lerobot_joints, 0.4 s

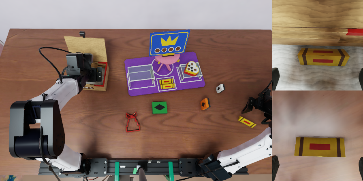R joints -48 125 91 -72 4 -18, 218 -519 51, -22 14 -96, -51 -86 -1, 94. L joints 1 104 56 -4 3 4, 439 258 70, 61 -3 -79, -6 -100 -1, 93. Camera 67 36 793, 35 -1 -94, 0 -100 1
{"right_j1.pos": -48.3, "right_j2.pos": 125.2, "right_j3.pos": 91.5, "right_j4.pos": -71.5, "right_j5.pos": 4.1, "right_j6.pos": -17.8, "right_grip.pos": 99, "left_j1.pos": 1.0, "left_j2.pos": 104.0, "left_j3.pos": 55.8, "left_j4.pos": -4.1, "left_j5.pos": 3.1, "left_j6.pos": 4.4, "left_grip.pos": 98}

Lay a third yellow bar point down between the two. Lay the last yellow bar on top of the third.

{"right_j1.pos": -48.3, "right_j2.pos": 125.2, "right_j3.pos": 91.5, "right_j4.pos": -71.5, "right_j5.pos": 4.1, "right_j6.pos": -17.8, "right_grip.pos": 100, "left_j1.pos": 1.1, "left_j2.pos": 103.6, "left_j3.pos": 55.1, "left_j4.pos": -3.7, "left_j5.pos": 4.2, "left_j6.pos": 5.2, "left_grip.pos": 99}
